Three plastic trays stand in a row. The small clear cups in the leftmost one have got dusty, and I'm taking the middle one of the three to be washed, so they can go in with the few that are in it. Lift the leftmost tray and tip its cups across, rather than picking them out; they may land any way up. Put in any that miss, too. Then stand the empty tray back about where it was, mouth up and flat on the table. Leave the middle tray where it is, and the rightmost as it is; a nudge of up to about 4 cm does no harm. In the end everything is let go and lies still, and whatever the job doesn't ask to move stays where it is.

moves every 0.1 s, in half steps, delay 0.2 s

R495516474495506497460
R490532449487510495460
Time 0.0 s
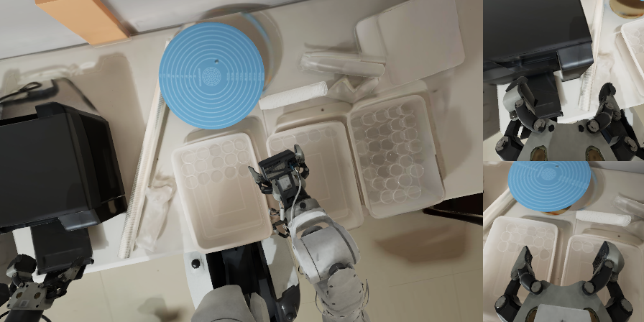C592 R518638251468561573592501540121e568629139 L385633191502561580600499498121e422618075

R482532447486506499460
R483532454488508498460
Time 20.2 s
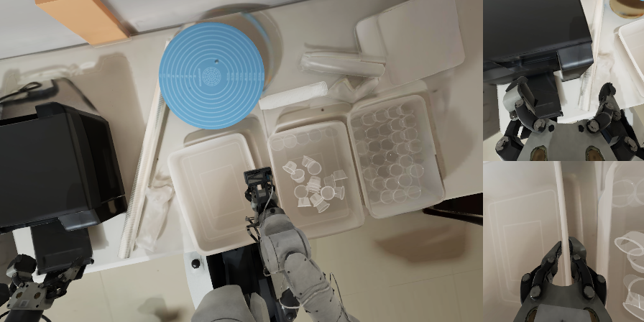C592 R510671233476577559597514522008e568628130 L385633191502561580600499498121e422618075

R501508494
R501508494
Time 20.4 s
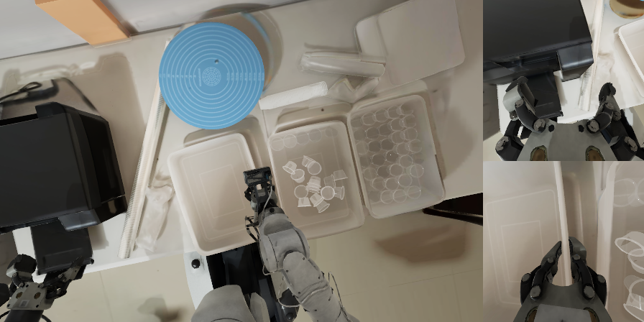C592 R510672233476577559597513522008e567629130 L385633191502561580600499498121e422618075

R501508494
R501508494
R501508494
R501506496
hold
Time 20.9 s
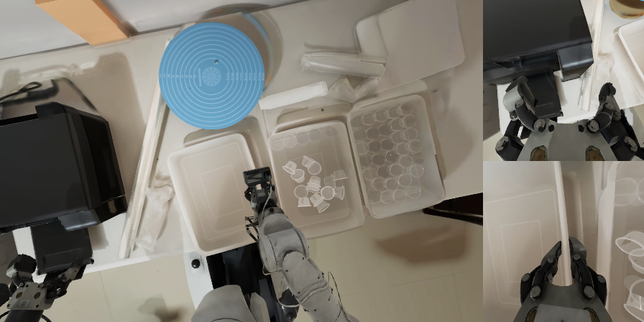C592 R510673233477577559597513522008e567629130 L385633191502561580600499498121e422618075

hold
hold
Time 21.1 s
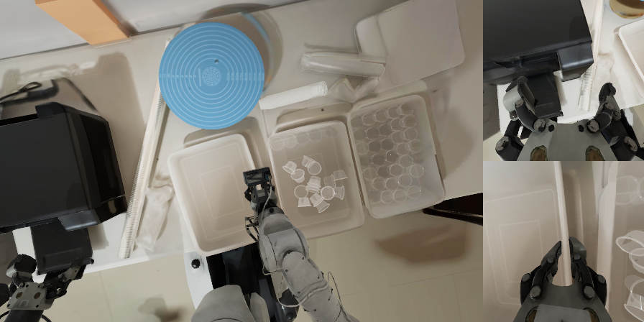C592 R510673232477577559597513522009e567628130 L385633191502561580600499498121e422618075

R500500500500500500523
R500500500500500500523
R500498502502500500517
R499496504
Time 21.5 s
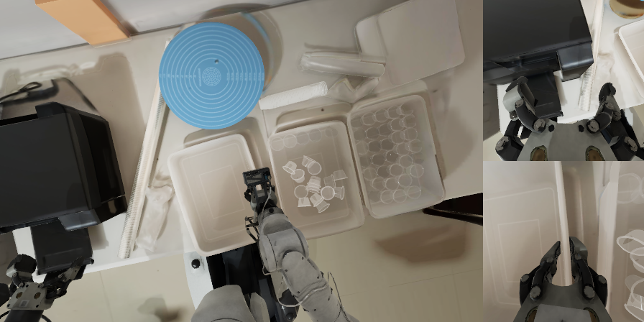C592 R510674232477578558597512522020e567628130 L385633191502561580600499498121e422618075

R500496502
R502496502
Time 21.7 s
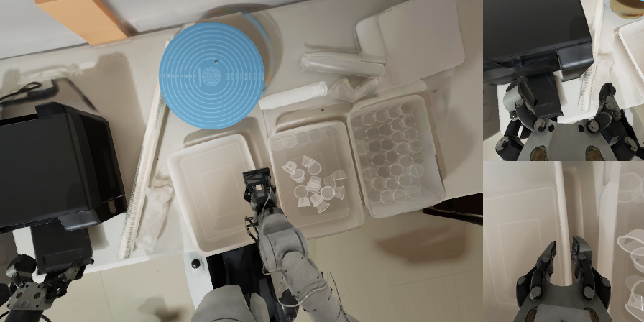C592 R510674232477578558597512522030e567628130 L385633191502561580600499498121e422618075

hold
R508462500
R515428497
R522400501505500503500
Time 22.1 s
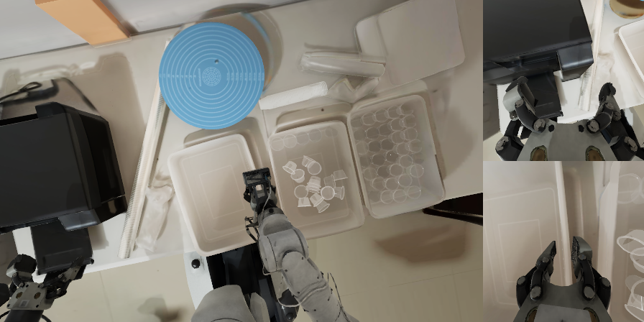C592 R510673232476578558597513522030e568628130 L385633191502561580600499498121e422618075

R526390501509500506500
R529386500511500508540
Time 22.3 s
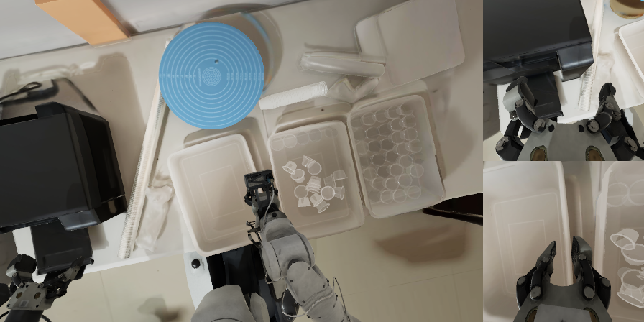C592 R511664231475578558596514522030e569628130 L385633191502561580600499498121e422618075

R527388499512500509540
R520432500507500504538
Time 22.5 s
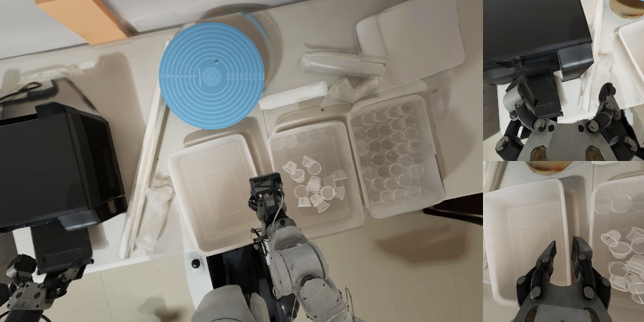C592 R512656231474576560596516523030e570628130 L385633191502561580600499498121e422618075

R510478502504500501519
R506500501500500498508
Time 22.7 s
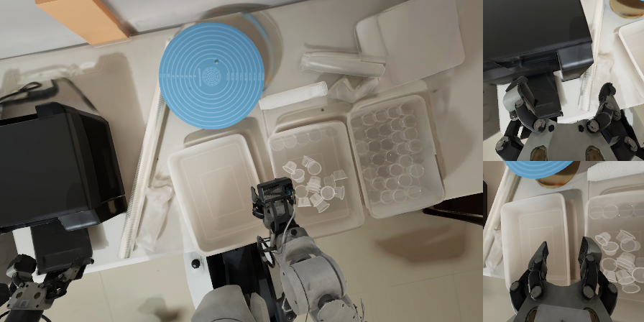C592 R515643230470572563595519523067e572627130 L385633191502561580600499498121e422618075

R506500501
R504500501
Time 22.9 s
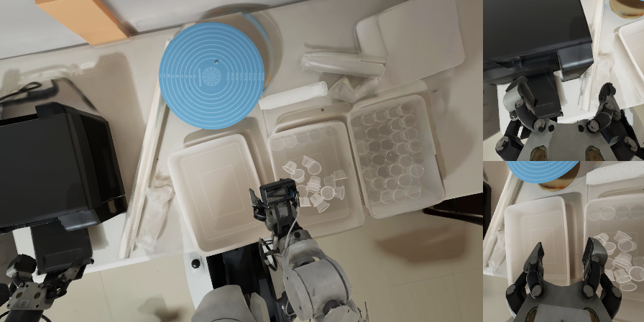C592 R515642230470572563595519523079e573627130 L385633191502561580600499498121e422618075

R504500503
hold
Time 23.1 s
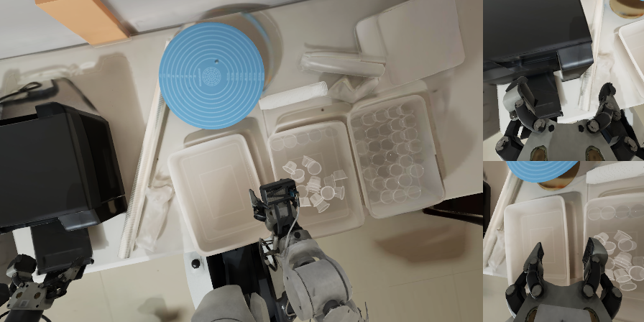C592 R515642230470572563595519523080e573627130 L385633191502561580600499498121e422618075

hold
hold
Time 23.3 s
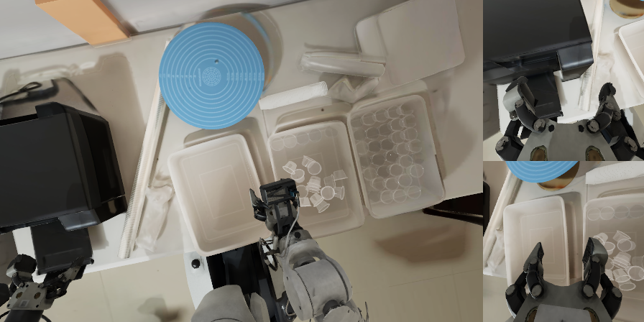C592 R515642230471572563595519523080e573627130 L385633191502561580600499498121e422618075

hold
hold
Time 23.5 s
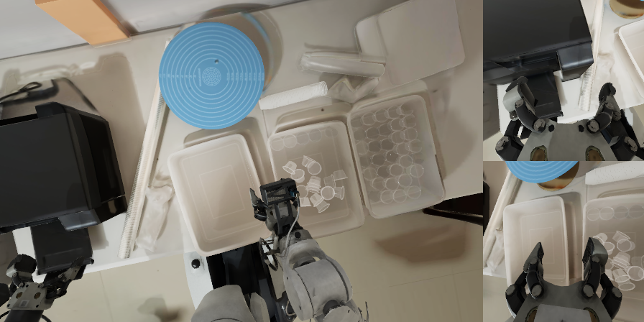C592 R516642231471572563595518524080e573627130 L385633191502561580600499498121e422618075

hold
hold
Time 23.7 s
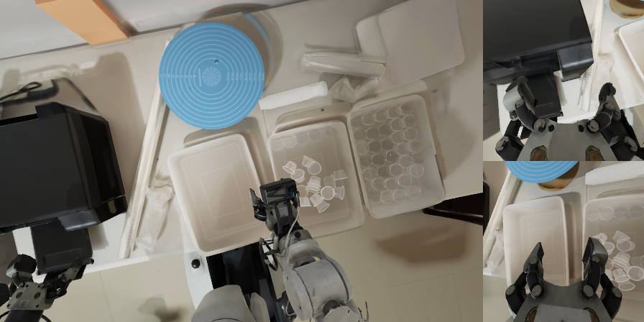C592 R516642231471572563595518524080e573627130 L385633191502561580600499498121e422618075

hold
hold
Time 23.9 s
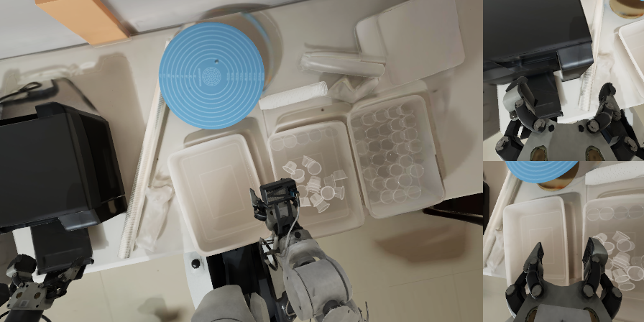C592 R516642231471572563595518524080e573627131 L385633191502561580600499498121e422618075

hold
hold
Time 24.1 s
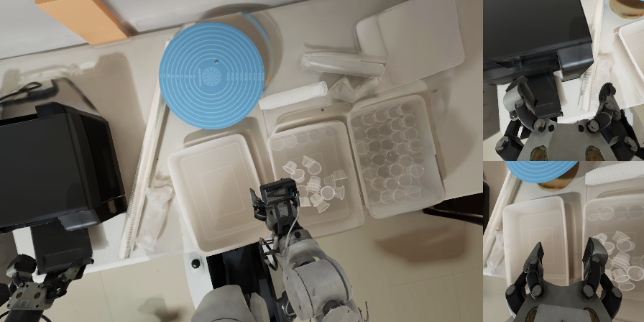C592 R516642231471572563595518523080e573627131 L385633191502561580600499498121e422618075

hold
hold
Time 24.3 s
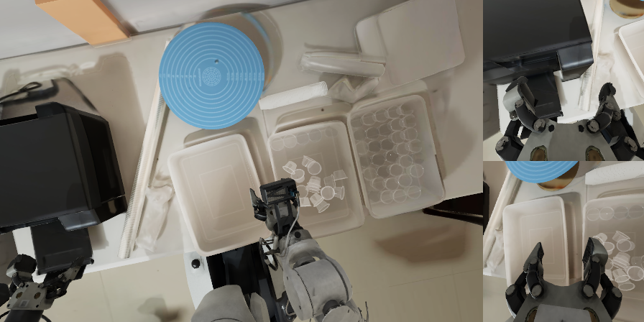C592 R516642231471572563595518523080e573627131 L385633191502561580600499498121e422618075

hold
hold
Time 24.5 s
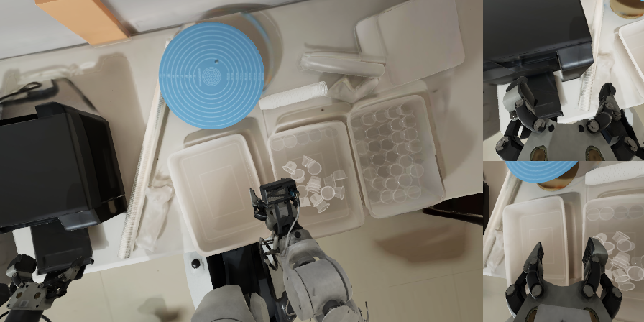C592 R516642231471572563595518523080e573627131 L385633191502561580600499498121e422618075

done
